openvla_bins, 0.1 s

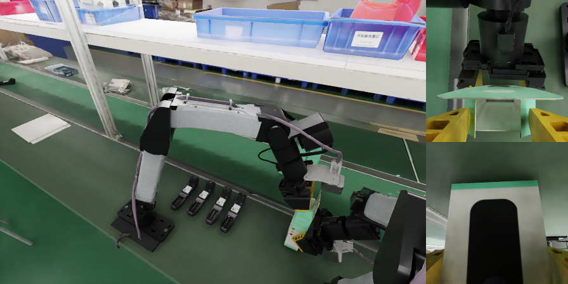R 255 259 611, -60 34 72, -52 51 -68, 66. L 245 149 537, 47 82 31, -48 54 -69, 45. Camera 636, 0 -80 -61

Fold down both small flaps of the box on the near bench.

128 128 128 128 128 128 173 128 129 128 128 128 129 109
